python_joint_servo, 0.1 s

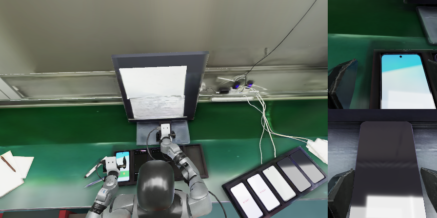R joints -57 -3 29 38 49 29 -39, 430 -19 25, 79 4 -61, 5 -100 0, 76. L joints 25 49 9 -40 -54 22 26, 256 242 76, 91 7 -42, 7 -100 0, 79. Camera -113 -19 1086, 56 1 -83, -1 -100 -2
right.servo_j([-0.988, -0.050, 0.508, 0.656, 0.863, 0.503, -0.674])
right.gripper.move(0.076)
left.servo_j([0.430, 0.862, 0.156, -0.693, -0.942, 0.389, 0.457])
left.gripper.move(0.079)

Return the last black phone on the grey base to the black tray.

right.servo_j([-1.094, -0.059, 0.443, 0.713, 0.947, 0.645, -0.690])
right.gripper.move(0.035)
left.gripper.move(0.080)
